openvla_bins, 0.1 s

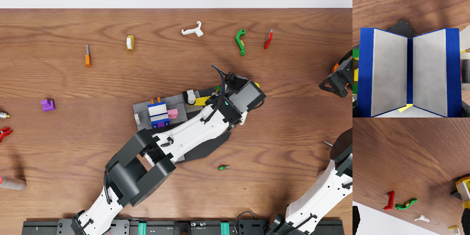R 433 -118 812, -27 7 96, -69 68 -24, 94. L 159 -38 905, 16 -19 97, 96 27 -10, 64. Camera 908, 0 -32 -95

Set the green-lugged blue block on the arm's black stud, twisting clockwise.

128 128 128 128 128 128 255 128 128 128 128 128 128 63
